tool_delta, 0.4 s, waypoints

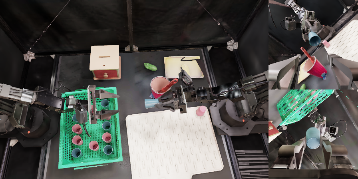R 77 752 313, -98 17 -5, -6 -59 -80, 31. L -85 741 307, 99 9 6, -3 71 -70, 52. Camera 968, -2 90 44, 100 2 0

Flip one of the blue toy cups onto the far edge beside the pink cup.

R545452402528546460494 L464508436472464498501
